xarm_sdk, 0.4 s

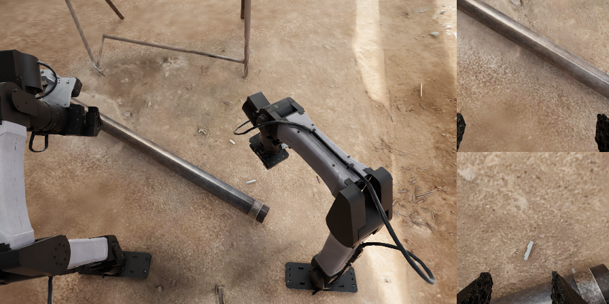R 301 -127 143, 13 -5 -99, -81 -58 -7, 45. L 275 350 312, 50 3 -87, 4 -100 -1, 94. Camera -83 -30 822, 51 2 -86, 6 -100 1
right.set_servo_cartesian([301.4, -127.3, 143.3, -175.7, -6.6, -54.8])
right.set_gripper_position(405)
left.set_servo_cartesian([274.7, 350.1, 311.5, -179.5, -29.8, 2.0])
left.set_gripper_position(850)

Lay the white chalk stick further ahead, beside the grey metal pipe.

right.set_servo_cartesian([290.0, -96.9, 89.9, -179.2, -1.1, -68.6])
right.set_gripper_position(401)
